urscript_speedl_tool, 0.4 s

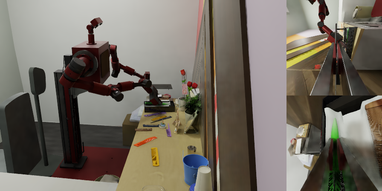R 150 836 2103, 56 75 34, 2 40 -91, 7. L 44 744 2348, 3 1 -100, -1 100 1, 2. Camera 882, 0 34 94, 100 0 0

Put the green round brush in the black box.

speedl(in_tool([0.003, 0.001, 0.001, 0.00, -0.01, 0.00]), a=5) # right
rq_move(193) # right
speedl(in_tool([0.000, 0.000, 0.000, 0.00, 0.00, 0.00]), a=5) # left
rq_move(255) # left
